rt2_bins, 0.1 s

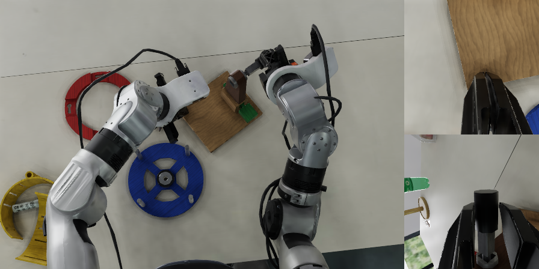R 425 -138 124, 73 14 -67, -60 -35 -72, 20. L 374 8 24, 18 -42 -89, -93 -37 -1, 0. Camera 87 -5 919, 26 -2 -97, -6 -100 0

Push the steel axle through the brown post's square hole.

0 128 128 128 128 128 128 255 128 128 128 128 128 127 255
